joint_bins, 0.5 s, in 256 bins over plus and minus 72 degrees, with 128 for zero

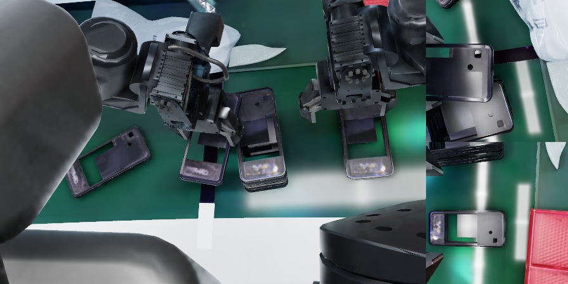R joints -29 -40 45 -90 -129 63 -80, 359 -204 103, 0 0 -100, 10 -99 0, 94. L joints -60 24 -97 -90 142 24 70, 333 11 83, -1 0 -100, -15 -99 1, 73. Camera 4 -192 879, 36 23 -91, 8 -97 -21

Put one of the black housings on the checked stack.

121 130 142 125 126 118 128 225 118 144 121 121 110 162 108 144
